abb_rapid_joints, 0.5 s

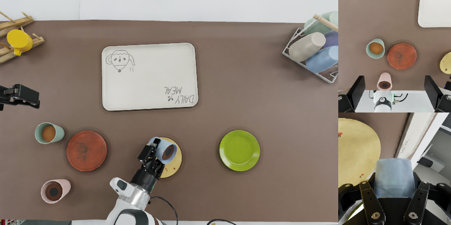R joints 47 26 21 -114 -77 99 19, 421 22 82, 81 -40 -42, 55 29 78, 68. L joints -6 0 -2 -94 -3 87 -7, 525 361 327, -12 -4 -99, 4 -100 3, 88. Camera 443 -1 862, 12 -1 -99, 0 -100 1
T_ROB_R: MoveAbsJ [47.5,25.6,20.5,-114.3,-77.0,99.4,18.7], vmax, fine, tool0;
T_ROB_R: g_MoveTo 68.0;
T_ROB_L: MoveAbsJ [-6.2,-0.4,-2.4,-93.8,-2.5,87.4,-7.2], vmax, fine, tool0;
T_ROB_L: g_MoveTo 87.5;

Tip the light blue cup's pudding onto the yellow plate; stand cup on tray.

T_ROB_R: MoveAbsJ [49.3,28.5,19.8,-112.5,-83.7,98.7,23.2], vmax, fine, tool0;
T_ROB_R: g_MoveTo 28.3;
